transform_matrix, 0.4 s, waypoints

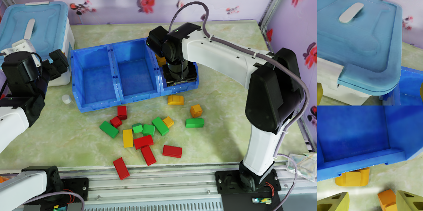R 327 -115 116, 26 -19 -95, 5 -98 21, 42. L 368 334 198, 92 22 -33, 30 -93 22, 93. Camera -106 -15 707, 50 -2 -87, -5 -100 0
right matrix: 0.964 0.045 0.261 0.327 0.098 -0.977 -0.191 -0.115 0.246 0.209 -0.946 0.116; gripper: 0.042
left matrix: 0.258 0.304 0.917 0.368 0.307 -0.926 0.221 0.334 0.916 0.225 -0.333 0.198; gripper: 0.093

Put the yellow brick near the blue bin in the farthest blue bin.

right matrix: 0.932 -0.016 0.361 0.301 -0.001 -0.999 -0.041 -0.102 0.362 0.038 -0.932 0.105; gripper: 0.040
